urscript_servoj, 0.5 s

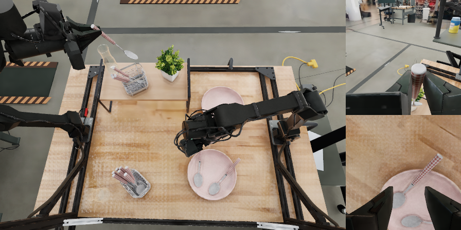R joints 13 106 94 -66 -2 71, -83 -74 161, -6 20 -98, 50 -84 -20, 33. L joints 30 59 98 -52 1 -2, 132 229 509, 48 -85 -21, -87 -50 3, 11. Camera -271 9 910, 38 3 -92, 2 -100 -2
servoj([0.2234, 1.8554, 1.6385, -1.1574, -0.0337, 1.2326]) # right
rq_move(153) # right
servoj([0.5229, 1.0283, 1.7049, -0.9071, 0.0143, -0.0278]) # left
rq_move(221) # left

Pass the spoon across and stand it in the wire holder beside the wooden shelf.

servoj([0.3216, 2.0450, 1.6524, -1.1893, -0.0228, 1.9203]) # right
rq_move(149) # right
servoj([0.5746, 1.1542, 1.7144, -1.0552, -0.0081, -0.0085]) # left
rq_move(255) # left
